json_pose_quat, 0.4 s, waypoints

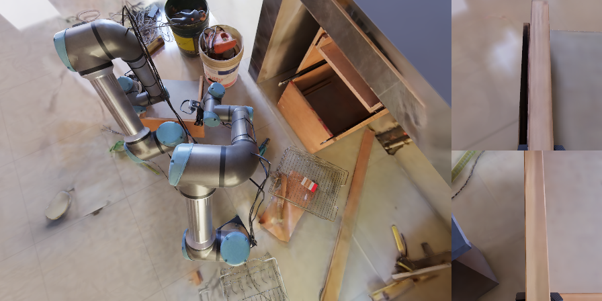R 149 370 282, -41 12 -90, 54 83 -13, 18. L -24 771 186, 20 35 -92, 85 -52 -1, 19. Camera 44 -105 1309, 15 22 -96, 85 -52 1
{"right": {"position": [0.149, 0.370, 0.282], "rotation": [0.221, -0.290, -0.931, 0.003], "gripper": 0.018}, "left": {"position": [-0.024, 0.771, 0.186], "rotation": [0.107, -0.854, -0.477, -0.176], "gripper": 0.019}}

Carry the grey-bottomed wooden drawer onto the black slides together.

{"right": {"position": [0.170, 0.374, 0.398], "rotation": [0.211, -0.243, -0.947, -0.015], "gripper": 0.000}, "left": {"position": [-0.037, 0.761, 0.306], "rotation": [0.123, -0.828, -0.512, -0.195], "gripper": 0.000}}
